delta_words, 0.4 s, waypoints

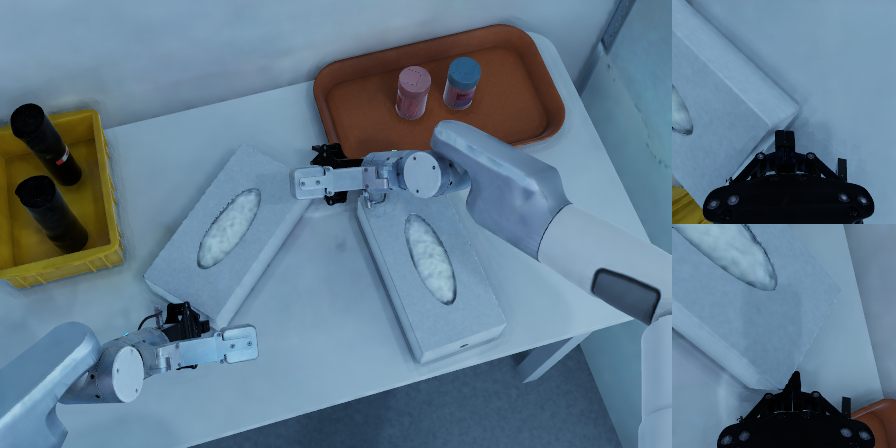R -41 1006 524, -69 65 32, -10 -53 84, 0. L -189 1009 286, 27 85 45, 12 43 -89, 0. Camera 1049, 0 92 40, 100 0 0

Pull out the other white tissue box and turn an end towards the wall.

R left 4 up 21 away 13 tipnear 1 ccw 1 L left 1 up 30 near 12 tipaway 2 cw 3 tipleft 1
